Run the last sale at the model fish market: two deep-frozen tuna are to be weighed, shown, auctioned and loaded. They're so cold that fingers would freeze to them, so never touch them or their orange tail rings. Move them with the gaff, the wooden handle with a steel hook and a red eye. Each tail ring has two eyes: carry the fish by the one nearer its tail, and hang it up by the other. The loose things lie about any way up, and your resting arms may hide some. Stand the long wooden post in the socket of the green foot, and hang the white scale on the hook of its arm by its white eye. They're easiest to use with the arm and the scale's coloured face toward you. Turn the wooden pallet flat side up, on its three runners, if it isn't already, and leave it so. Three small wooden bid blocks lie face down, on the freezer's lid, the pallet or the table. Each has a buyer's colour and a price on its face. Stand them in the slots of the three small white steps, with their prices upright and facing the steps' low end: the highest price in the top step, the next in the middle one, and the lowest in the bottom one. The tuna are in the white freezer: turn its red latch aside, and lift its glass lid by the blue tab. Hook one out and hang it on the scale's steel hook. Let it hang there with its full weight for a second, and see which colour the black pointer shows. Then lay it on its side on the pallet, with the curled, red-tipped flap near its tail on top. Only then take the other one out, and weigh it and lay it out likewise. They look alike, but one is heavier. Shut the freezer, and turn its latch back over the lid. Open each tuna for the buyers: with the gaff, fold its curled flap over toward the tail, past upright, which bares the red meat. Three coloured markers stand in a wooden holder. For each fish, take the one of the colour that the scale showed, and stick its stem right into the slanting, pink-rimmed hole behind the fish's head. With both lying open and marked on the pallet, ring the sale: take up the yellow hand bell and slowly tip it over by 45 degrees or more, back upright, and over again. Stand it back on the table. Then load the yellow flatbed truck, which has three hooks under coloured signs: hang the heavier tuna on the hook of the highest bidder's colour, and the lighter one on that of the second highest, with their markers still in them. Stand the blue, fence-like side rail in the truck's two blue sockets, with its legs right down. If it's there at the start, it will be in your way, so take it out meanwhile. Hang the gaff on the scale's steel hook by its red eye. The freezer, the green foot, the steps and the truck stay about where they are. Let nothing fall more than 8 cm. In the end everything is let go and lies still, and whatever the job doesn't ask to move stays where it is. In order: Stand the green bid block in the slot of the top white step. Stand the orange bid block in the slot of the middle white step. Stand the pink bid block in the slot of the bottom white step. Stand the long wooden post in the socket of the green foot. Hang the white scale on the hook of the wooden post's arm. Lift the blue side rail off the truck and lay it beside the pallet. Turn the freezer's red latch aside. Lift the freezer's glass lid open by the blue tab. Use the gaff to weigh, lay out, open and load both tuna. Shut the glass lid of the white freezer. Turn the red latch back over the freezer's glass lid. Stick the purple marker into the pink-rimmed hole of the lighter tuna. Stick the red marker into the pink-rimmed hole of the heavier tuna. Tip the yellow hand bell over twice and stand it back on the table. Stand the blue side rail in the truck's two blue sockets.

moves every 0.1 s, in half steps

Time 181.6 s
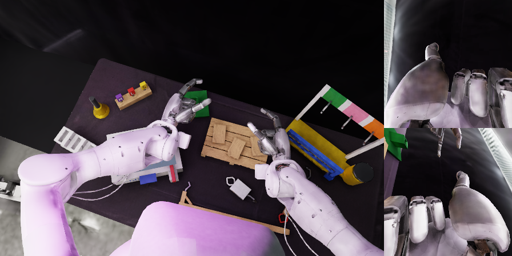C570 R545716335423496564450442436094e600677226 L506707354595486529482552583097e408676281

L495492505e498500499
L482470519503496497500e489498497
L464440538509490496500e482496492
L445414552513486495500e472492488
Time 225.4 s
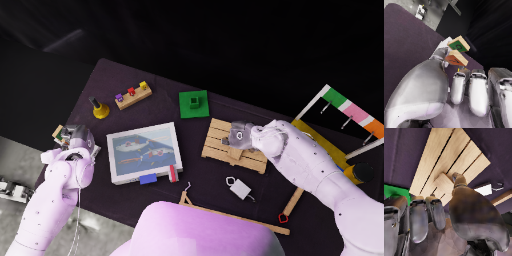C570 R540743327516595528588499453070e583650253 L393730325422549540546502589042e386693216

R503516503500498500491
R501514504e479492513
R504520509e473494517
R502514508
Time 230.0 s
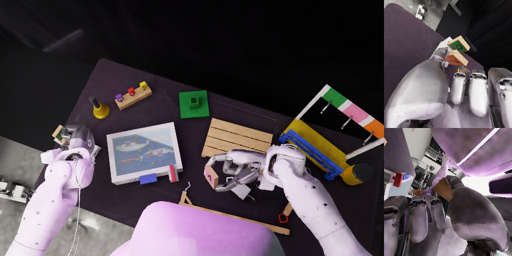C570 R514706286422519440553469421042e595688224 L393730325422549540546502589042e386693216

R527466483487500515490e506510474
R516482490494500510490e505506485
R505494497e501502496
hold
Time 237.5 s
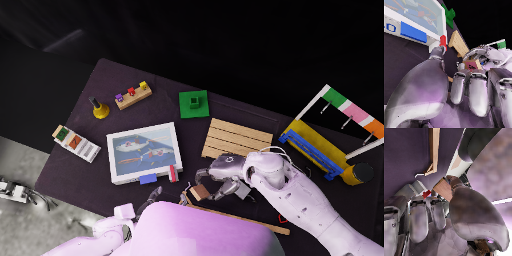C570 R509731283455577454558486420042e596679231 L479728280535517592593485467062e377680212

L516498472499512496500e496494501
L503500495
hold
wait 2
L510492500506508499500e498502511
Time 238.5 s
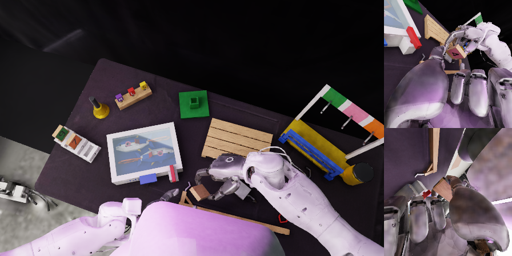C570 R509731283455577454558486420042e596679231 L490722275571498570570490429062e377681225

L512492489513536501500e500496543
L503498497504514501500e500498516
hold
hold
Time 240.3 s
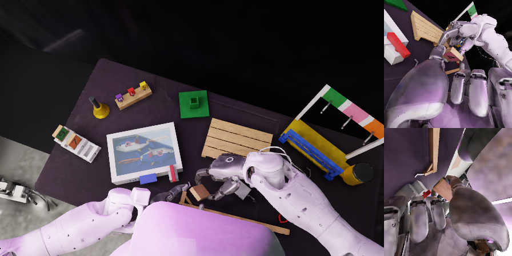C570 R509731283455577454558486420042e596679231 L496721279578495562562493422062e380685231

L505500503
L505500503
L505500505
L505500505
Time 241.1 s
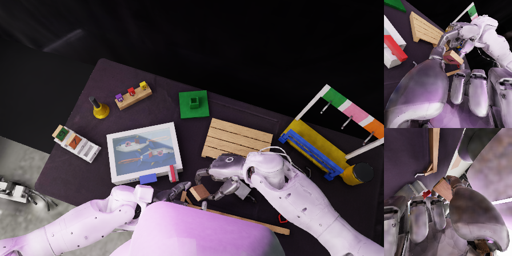C570 R509731283455577454558486420042e596679231 L498721280578495562562493422062e381688232

L500500500498500499460
L500500500500500500463
L500500500500500500463
L500500500500500500463
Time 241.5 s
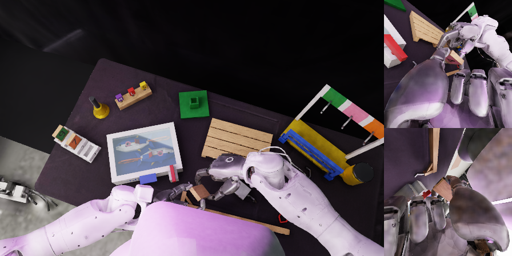C570 R509731283455577454558486420042e596679231 L498721280578495562562492422041e382688232

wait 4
R500500500500500500526
R500500500500500500526
R500500500500500500520
hold
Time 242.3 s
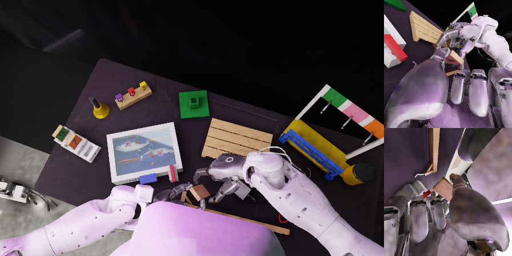C570 R509731283455577454558486420061e596679231 L498721280578495562562492422041e382688232

hold
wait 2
R505490505
R511480510
R513478511
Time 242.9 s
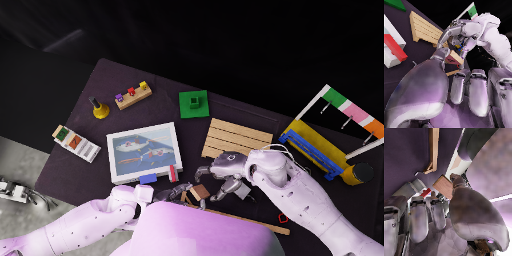C570 R510729284455577454558486420062e596678231 L498721280578495562562492422041e382688232

R511480512
R511482512
R511480512
R508488506
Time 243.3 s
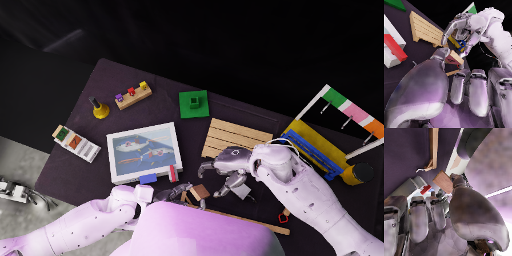C570 R512725286455577454558486420062e597676232 L498721280578495562562492422041e381688232

hold
hold
hold
L483496523500486502490e494492491
L436492575499452506490e479472472
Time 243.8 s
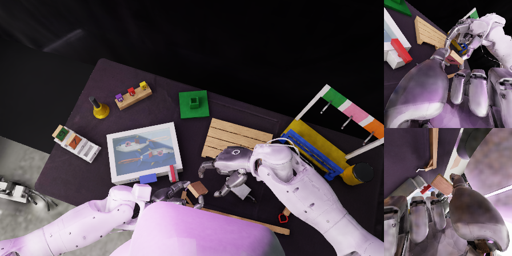C570 R513724287455577454558486420062e597676232 L496721283575495566566493425041e381687231

L397496601497430513490e469456464
L411502573497446513490e475462475
L461502526497480505490e491484490
L494500501
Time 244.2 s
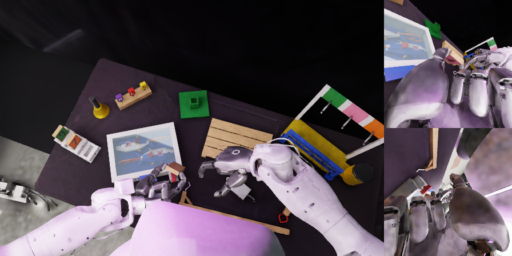C570 R513724287455577454558486420062e597676232 L480720297547501589588497454041e376680226

hold
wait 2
L494500510502496500490e501502498
L478494536502482500490e503506495
L455488568502464500490e506510492
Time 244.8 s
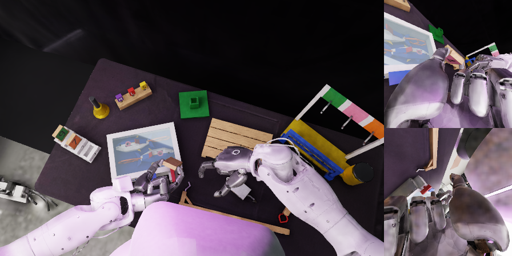C570 R513724287455577454558486420062e597676232 L476719303537500593593497463041e377681225

L429488589500450498490e510516489
L401488600497438497490e511518487
L375494598491428496490e515522484
L354504585484422494490e516524482
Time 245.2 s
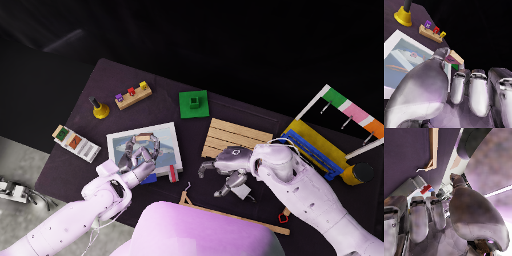C570 R513724287455577454558486420062e597676232 L452718324487505599599494513041e380685222

L340516561479418491490e518524481
L339528531474420488490e518522481
L351538503469424483490e518520481
L370544480467430481490e519520483
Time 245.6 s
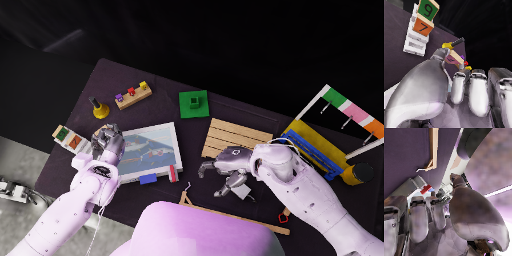C570 R513724287455577454558486420062e597676232 L418724328436529571573494568041e383690218

L395544466469440481490e517518484
L422542459473452482490e513514487
L448532465480466484490e510510489
L474518477487482491490e505506495
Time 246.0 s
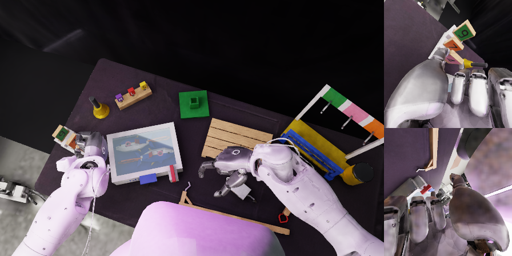C570 R513724287455577454558486420062e597676232 L404732321422547542548501588041e386693215

L492506492495494497490e501502498
hold
hold
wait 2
L498508500
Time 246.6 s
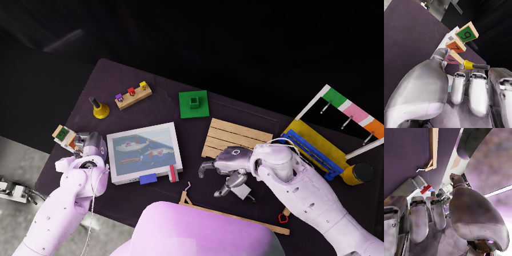C570 R513724287455577454558486420062e597676232 L403733320422549539546502589041e386693215

L498514499
L500514500
L500514500
L498510500e517514492
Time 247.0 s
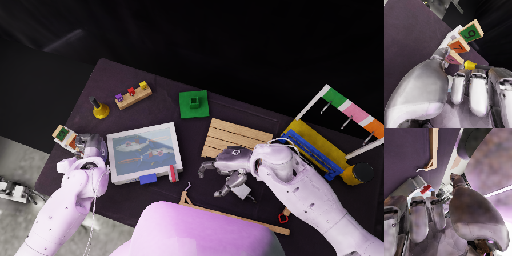C570 R513724287455577454558486420062e597676232 L403736320422549539546502589041e387694214

L498508500e517516492
L500508500
L500508500
L500508502
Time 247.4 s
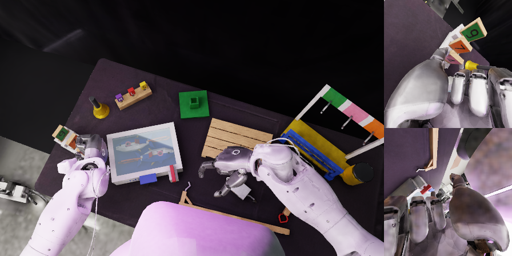C570 R513724287455577454558486420062e597676232 L402738319422549539546502589041e389696213

L500508502
L500506500
L500506500
L500508500
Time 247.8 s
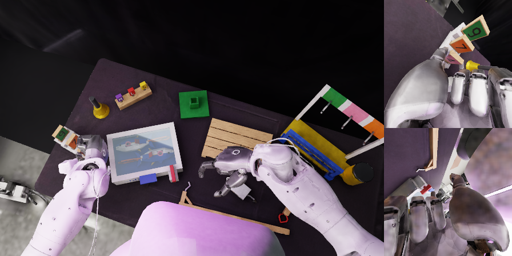C570 R513724287455577454558486420062e597676232 L402739320422549539546502589041e390697213

L500506500e511510495
L500506500e513510495
L500508500
L500508500
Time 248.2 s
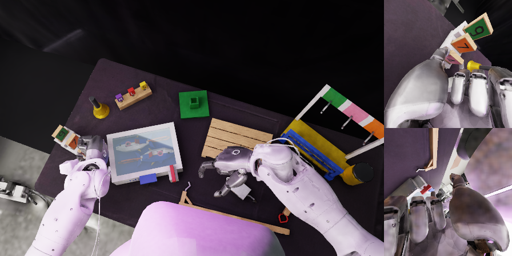C570 R513724287455577454558486420062e597676232 L402741319422549539546502589041e392698212

L500506502
L500504502
hold
hold
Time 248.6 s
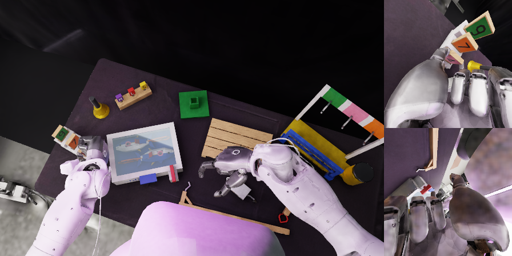C570 R513724287455577454558486420062e597676232 L402742320422549539546502589041e392698213

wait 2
L500500500500500500527
L500500500500500500527
L500500500500500500520
hold
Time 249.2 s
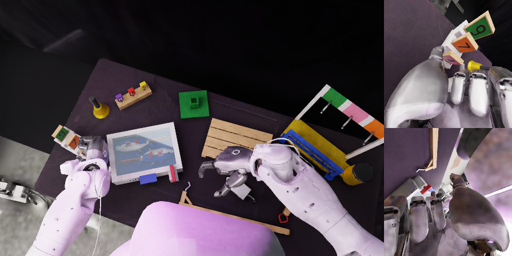C570 R513724287455577454558486420062e597676232 L402742320422549539546502589061e392698212

hold
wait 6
L515492492e500500500
L540474480e501500498
L542472478e501500498
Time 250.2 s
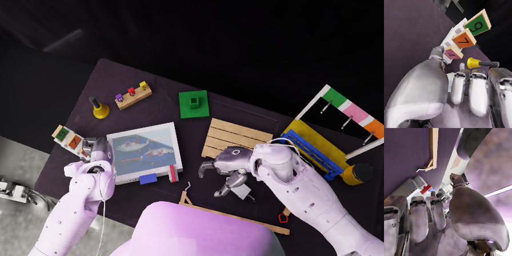C570 R513724287455577454558486420062e597676232 L408738317422549539546502589062e392698212

L520488489e500500500
L503500497
hold
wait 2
R545516514502506481500e509488496
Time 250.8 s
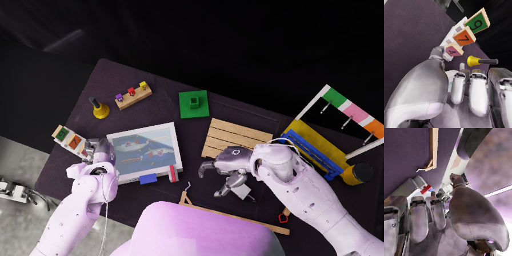C570 R513724287455577454558486420062e597676232 L409737316422549539546502589062e392698212

R654540543509520442500e532458478
R739538560513530417500e544440463
R699514543509526434500e533454467
R582500515504512474500e513480485
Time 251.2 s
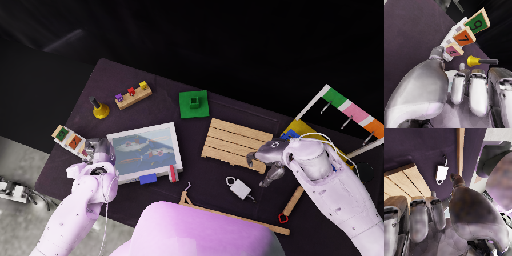C570 R552731296491593465531469410062e604666226 L409738316422549539546502589062e392698212

R513500503
hold
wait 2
L507498504500502500500e501502504
L530496515504510499500e501504514
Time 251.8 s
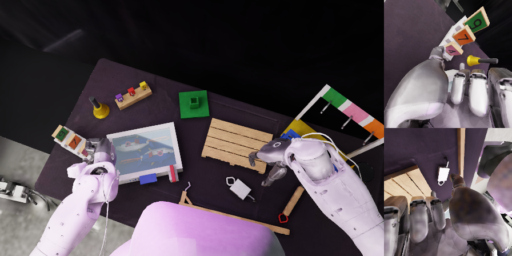C570 R552731296491593465530469410062e604665226 L411737317423549541547502588062e392699213

L561494531505520497500e500506527
L588488541509528496500e502508541
L612482545512536497500e504508550
L630476545514544497500e504508561
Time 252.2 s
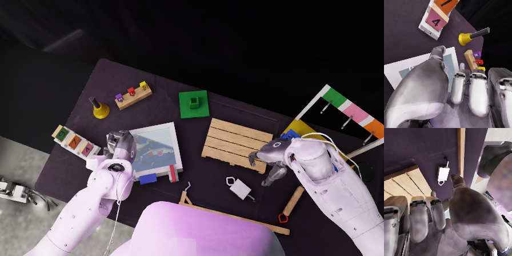C570 R552731296491593465530469410062e604665226 L432734326436547561567494574062e393700223

L646470541516548498500e504504567
L654468531518552500500e506498575
L655466520519556502500e504492575
L651468505517558504500e504486577
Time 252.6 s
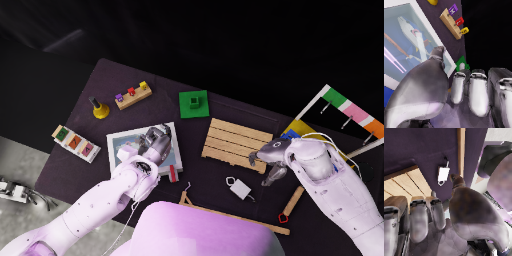C570 R552731296491593465530469410062e604665226 L462729331463538585589487544062e394700236

L642472491518558506500e504478577
L626480478519556510500e501472574
L609490467517554512500e502466569
L590500464513552513500e501462564
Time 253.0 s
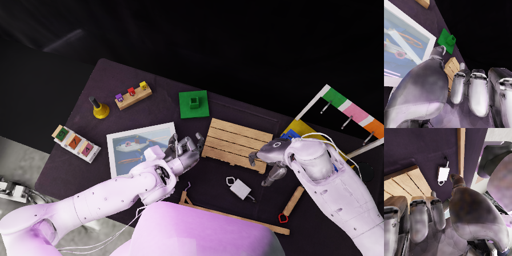C570 R552731296491593465530469410062e604665226 L492725326506524597600492496062e394693254

L567510463512546514500e499460556
L546518462510542516500e497460548
L529522466508538517500e495460540
L514522472506530515500e496462534
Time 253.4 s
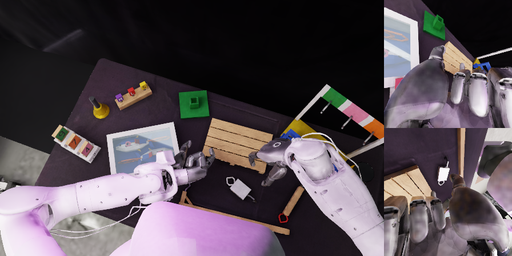C570 R552731296491593465530469410062e604665226 L502729318533520592594505465062e394684264

L505522476503524514500e496466528
L500520484501520512500e496472519
L497514488500514508500e497480513
L497508495501508504500e498488507
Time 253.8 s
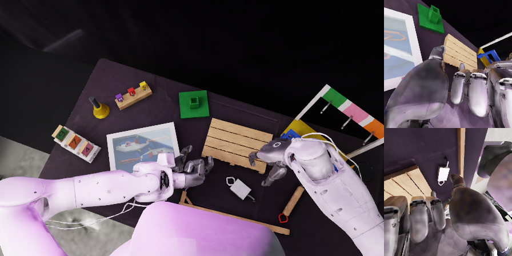C570 R552731296491593465530469410062e604665226 L502733315543522587588512453062e393679268

L498504499e499496502
hold
hold
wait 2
L511500493500504498500e505502505
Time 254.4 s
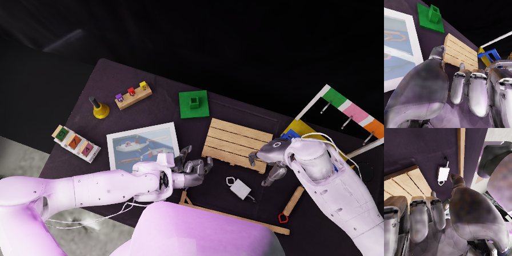C570 R552731296491593465530469410062e604665226 L501734315544522587587512453062e393679268

L541504476497516497500e520506516
L576508449494532493500e538508530
L601510422492546492500e555506542
L611514399490558494500e572500553
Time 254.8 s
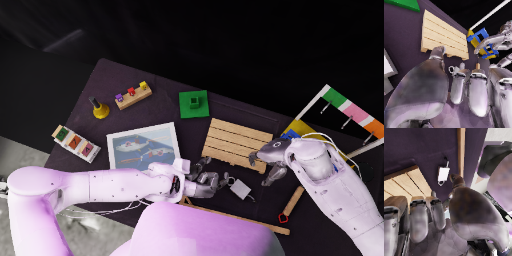C570 R552731296491593465530469410062e604665226 L516736304564523574575506434062e401680274

L607516380489566498500e586490559
L588522370489572505500e597478561
L560530372490574511500e604464557
L527536389493570520500e605452551
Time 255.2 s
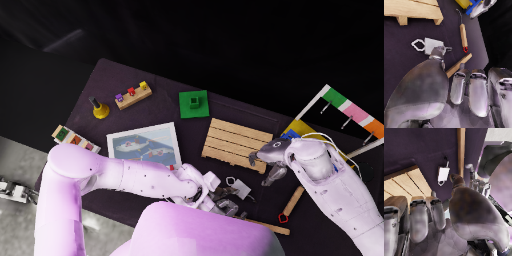C570 R552731296491593465530469410062e604665226 L535741277591531528529500404062e421675287

L494542417496564528500e602442541
L473540449500556533500e596438530
L461536476502546534500e585440519
L460526497504534532500e568448510
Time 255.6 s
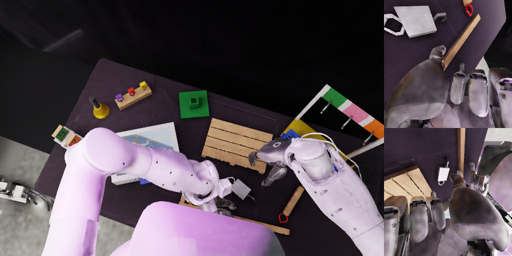C570 R552731296491593465530469410062e604665226 L529751264582555486483500401062e443662294

L465516510506522525500e550458504
L480508511504512516500e529474501
L495504503501504506500e512492499
hold
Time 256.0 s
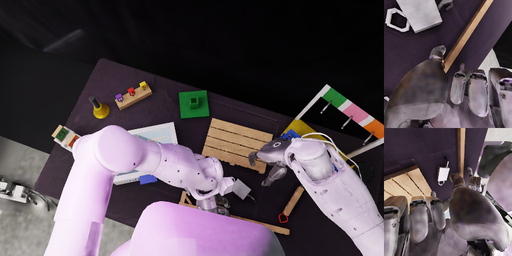C570 R552731296491593465530469410062e604665226 L525753266575563482476501403062e449656295

hold
hold
hold
L508504498500500500475
L516510498500500500475
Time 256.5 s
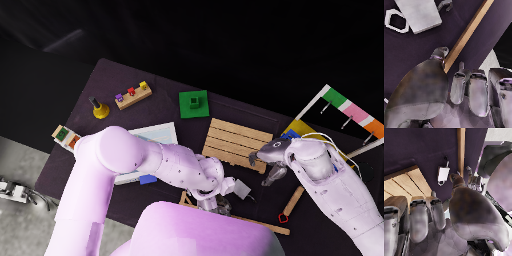C570 R552731296491593465530469410062e604665226 L526754266575564482476501403043e450657294

L519514495500500500492
L521516493
L515512494
L509508496
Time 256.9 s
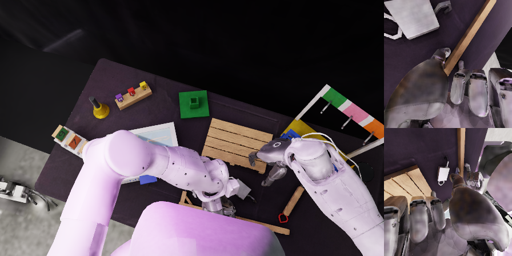C570 R552731296491593465530469410062e604665226 L530756265575564482476501403038e453660293

L509508496
L505506497500500500484
L501506498500500500484
L500504502500500500474
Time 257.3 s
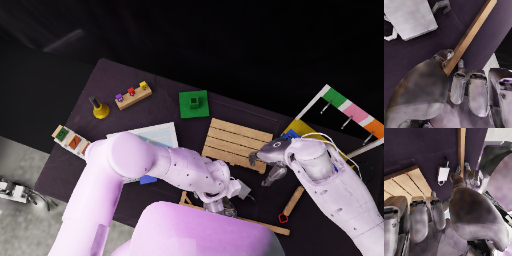C570 R552731296491593465530469410062e604665226 L531757264575563481476500403022e454661293

L500502502502500500480
L498502500500500500488
L498502500500500500488
L500500500500500500488
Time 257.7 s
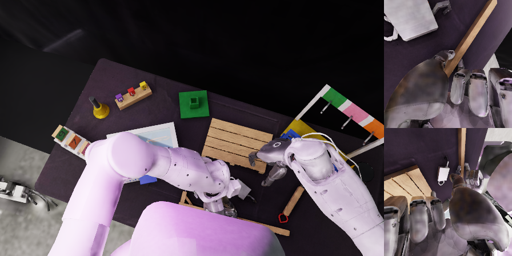C570 R552731296491593465530469410062e604665226 L531757265575563482476500403016e454661293

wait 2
L498488500
L498476500
L502472501
L502472501
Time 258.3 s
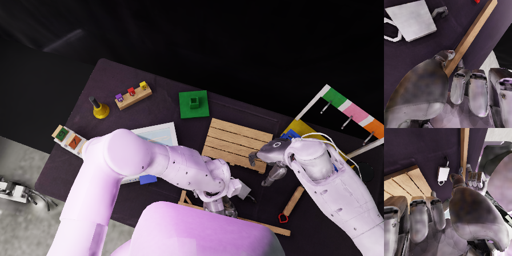C570 R552731296491593465530469410062e604665226 L531753265575564482476501403016e453658294

L502470500
L502470500
L502474500
L502486500
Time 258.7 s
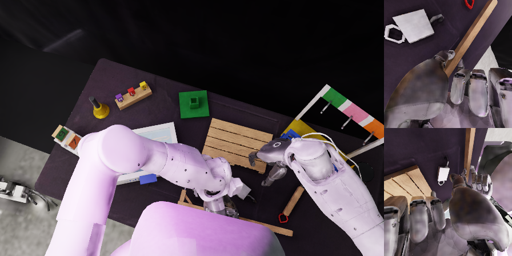C570 R552731296491593465530469410062e604665226 L531748265575564482476501403016e452654294

L502496500
hold
hold
L500498500502502500490e500500500
L499500502505506497490e496498501
